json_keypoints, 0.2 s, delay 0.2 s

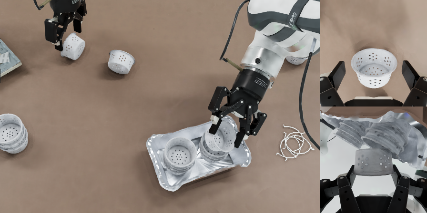R 349 -185 106, -84 41 -35, -20 -84 -50, 69. L 636 217 49, -22 3 -98, 89 -39 -21, 88. Camera 2 -2 867, 48 -4 -88, 4 -100 7
{"right": {"points": [449.9, -233.6, 148.3, 357.5, -147.4, 127.9, 340.0, -222.3, 83.7]}, "left": {"points": [662.5, 213.4, 165.8, 684.5, 195.5, 37.4, 588.3, 237.9, 60.1]}}

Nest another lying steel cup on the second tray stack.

{"right": {"points": [446.9, -233.0, 134.9, 354.7, -163.0, 95.0, 337.7, -207.3, 85.9]}, "left": {"points": [659.4, 215.0, 148.4, 681.3, 197.7, 20.0, 585.4, 239.6, 42.7]}}
